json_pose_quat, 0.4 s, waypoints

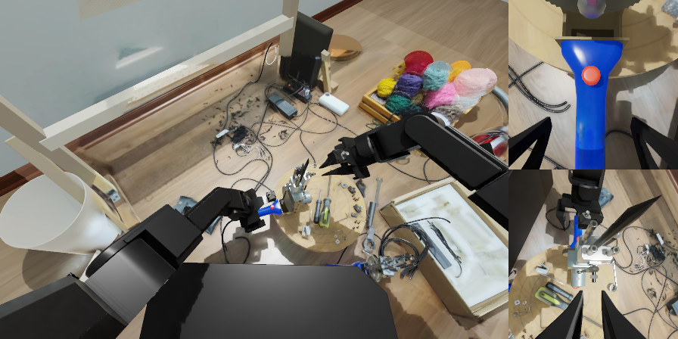R 518 -147 251, 4 61 -79, 92 28 26, 18. L 477 25 20, 14 -45 -88, -96 -29 0, 81. Base. Camera 218 28 768, 50 2 -87, 2 -100 -1
{"right": {"position": [0.518, -0.147, 0.251], "rotation": [0.165, -0.532, -0.782, -0.280], "gripper": 0.018}, "left": {"position": [0.477, 0.025, 0.020], "rotation": [0.144, 0.781, -0.576, 0.194], "gripper": 0.081}, "base": [0.000, 0.000, 0.000]}

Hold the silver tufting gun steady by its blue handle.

{"right": {"position": [0.520, -0.140, 0.250], "rotation": [0.166, -0.531, -0.781, -0.284]}, "left": {"position": [0.476, 0.026, 0.020], "rotation": [0.142, 0.781, -0.577, 0.192], "gripper": 0.071}}
